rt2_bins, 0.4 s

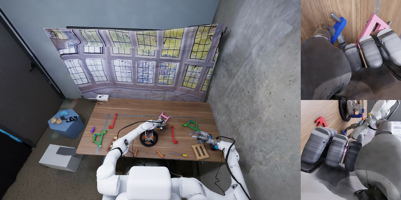R 413 -365 238, -14 99 -8, -70 -4 71, 40, tips -56 -144 233, -52 -192 233, -23 -147 130, -4 -151 127, 16 -156 123. L 623 -103 11, 38 29 -88, 65 -76 3, 7, tips -63 158 219, -63 173 220, -30 149 127, -9 149 125, 11 154 120. Camera -87 5 1293, 65 0 -76, 2 -100 1

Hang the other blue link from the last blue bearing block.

0 128 128 128 128 128 128 143 128 128 128 128 128 128 128 128 128 128 128 128 128 128 128 127 129 160 128 128 128 255 128 128 128 128 128 128 128 128 128 128 128 128 128 128 128
